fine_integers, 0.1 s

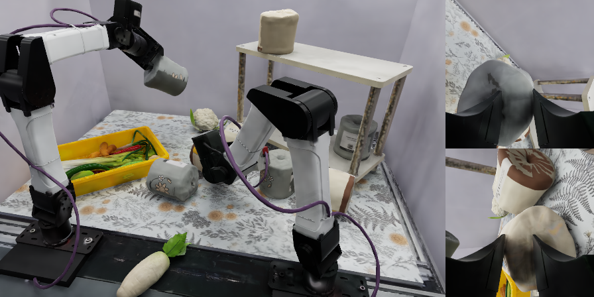R 340 -44 99, 96 -16 -24, -28 -27 -92, 38. L 497 222 327, 91 10 -39, 37 -60 71, 37. Camera -446 -198 597, 84 18 -52, 21 -98 0
34044,-4358,9895,-15700,13548,-13840,3799,49715,22209,32727,20394,11065,14205,3747

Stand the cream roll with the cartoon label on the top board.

34164,-4067,10612,-15897,13431,-13768,0,48282,17140,34738,21053,7023,14748,0
